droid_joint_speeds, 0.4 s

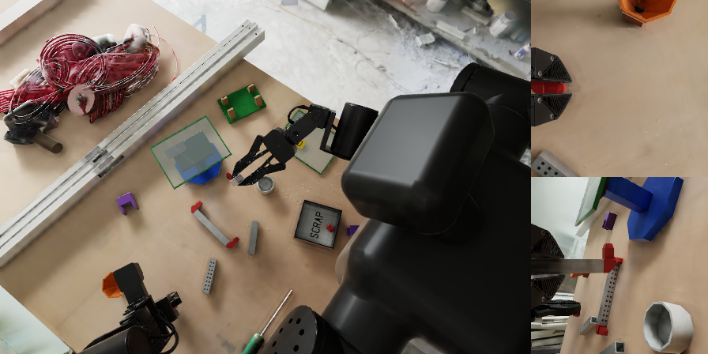R joints 10 -21 23 -132 -158 -23 -55, 331 43 141, 29 85 -45, -95 17 -28, 18. L joints -29 90 -55 -119 88 51 13, 292 393 28, 15 -8 -98, -41 -91 1, 13. Camera 137 185 964, 17 -22 -96, -79 -62 0

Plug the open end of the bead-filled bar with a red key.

[0.00, 0.00, 0.00, 0.00, 0.00, 0.00, 0.00, 1.00, -0.06, 0.09, 0.05, -0.07, 0.10, 0.07, 0.01, 1.00]
